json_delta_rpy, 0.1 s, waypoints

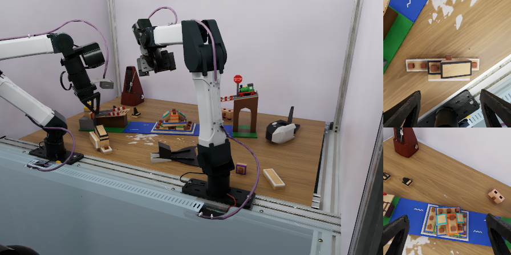R 325 58 262, 79 26 -56, 43 -88 19, 84. L 112 212 154, 23 -16 -96, -58 -81 -1, 67. Camera -722 -550 503, 85 38 -37, 41 -91 0

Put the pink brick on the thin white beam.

{"right": {"position": {"x": 79.9, "y": -3.5, "z": -22.9}, "rotation": {"roll": 13.1, "pitch": -1.5, "yaw": -18.0}, "grip": 0.96}, "left": {"position": {"x": -1.0, "y": -0.3, "z": 0.8}, "rotation": {"roll": -0.7, "pitch": 0.1, "yaw": -0.4}}}
